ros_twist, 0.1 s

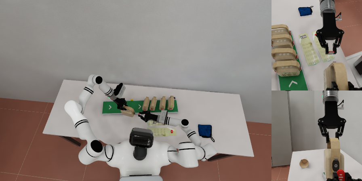R 308 -4 265, 31 93 -21, 95 -32 -1, 17. L 342 105 319, -18 -50 -85, -95 32 2, 22. Camera -120 2 1398, 49 2 -87, 1 -100 -2

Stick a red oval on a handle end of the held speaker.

right_twist: {linear: {x: 0.009, y: 0.023, z: 0.008}, angular: {x: 0.00, y: 0.00, z: 0.00}}
right_gripper: {position: 0.010}
left_twist: {linear: {x: 0.000, y: 0.000, z: 0.000}, angular: {x: 0.00, y: 0.00, z: 0.00}}
left_gripper: {position: 0.000}
